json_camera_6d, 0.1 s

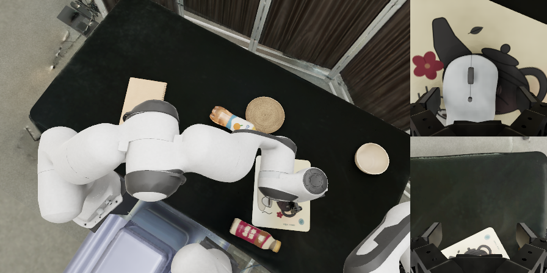R 500 293 781, -1 28 96, -57 79 -23, 85. L 294 210 1085, 2 28 96, 26 93 -28, 85. Camera 1124, 0 -28 -96
{"right": {"position": [0.500, 0.293, 0.781], "rotation": [0.825, 0.545, -0.153, -0.566, 0.791, -0.233], "gripper": 0.085}, "left": {"position": [0.294, 0.210, 1.085], "rotation": [0.966, -0.252, 0.057, 0.258, 0.925, -0.279], "gripper": 0.085}}

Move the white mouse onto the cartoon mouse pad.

{"right": {"position": [0.501, 0.293, 0.781], "rotation": [0.825, 0.545, -0.153, -0.566, 0.791, -0.233], "gripper": 0.085}, "left": {"position": [0.286, 0.186, 1.027], "rotation": [0.966, -0.248, 0.080, 0.260, 0.930, -0.260], "gripper": 0.085}}
